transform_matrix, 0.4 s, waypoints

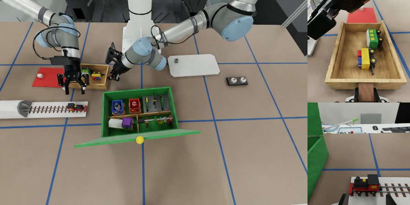R 453 -346 74, 82 -1 -57, -2 -100 0, 75. L 321 -185 37, -5 -64 -76, -100 7 0, 27. Camera 804 7 707, -41 7 -91, 6 100 5
right matrix: 0.566 -0.017 0.824 0.453 -0.013 -1.000 -0.011 -0.346 0.824 -0.004 -0.566 0.074; gripper: 0.075
left matrix: -0.056 -0.997 -0.049 0.321 -0.763 0.074 -0.642 -0.185 0.644 0.002 -0.765 0.037; gripper: 0.027

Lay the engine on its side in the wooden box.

right matrix: 0.500 -0.009 0.866 0.502 -0.003 -1.000 -0.009 -0.351 0.866 0.002 -0.500 0.042
left matrix: -0.054 -0.997 -0.048 0.321 -0.764 0.072 -0.641 -0.184 0.643 0.002 -0.766 0.036; gripper: 0.000
